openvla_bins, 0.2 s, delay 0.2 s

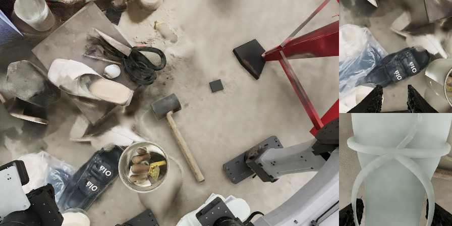R 116 259 569, 0 20 98, -60 -79 16, 64. L -248 157 462, -16 -23 96, 92 -39 6, 27. Camera 782, 0 -17 -99

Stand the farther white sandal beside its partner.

138 142 131 131 129 121 66 128 128 128 128 128 128 77
